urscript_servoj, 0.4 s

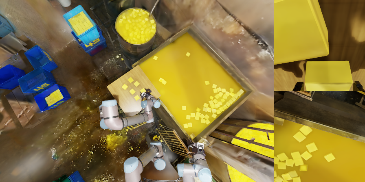R joints 44 -127 110 -94 -69 -40, 375 -409 1071, 49 0 -87, 2 100 1, 88. L joints 44 -69 105 -101 -50 -125, 548 226 750, 24 69 -68, -94 33 1, 66. Camera 323 160 2077, 13 9 -99, 57 -82 0
servoj([0.7699, -2.2150, 1.9239, -1.6449, -1.2122, -0.6978]) # right
rq_move(0) # right
servoj([0.7737, -1.1979, 1.8395, -1.7673, -0.8675, -2.1858]) # left
rq_move(63) # left

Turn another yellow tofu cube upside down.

servoj([0.7709, -1.1836, 1.8534, -1.7916, -0.8609, -2.1940]) # left
rq_move(109) # left
